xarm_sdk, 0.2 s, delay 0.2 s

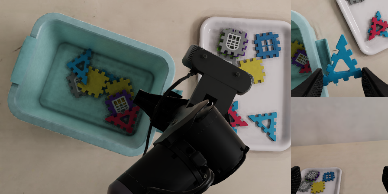R 188 -281 225, 99 11 -12, 9 -99 -12, 100. L 264 3 163, 10 -10 -99, -45 -89 4, 47. Camera 264 103 729, 5 -6 -100, 3 -100 7
right.set_servo_cartesian([187.7, -281.5, 225.1, -135.3, -80.5, -38.9])
right.set_gripper_position(850)
left.set_servo_cartesian([263.7, 2.6, 163.0, 177.7, -7.7, -26.4])
left.set_gripper_position(403)

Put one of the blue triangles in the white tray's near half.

right.set_servo_cartesian([187.7, -281.5, 225.3, -135.4, -80.6, -38.9])
left.set_servo_cartesian([257.7, -49.4, 141.4, 178.8, -8.0, -29.9])
left.set_gripper_position(350)
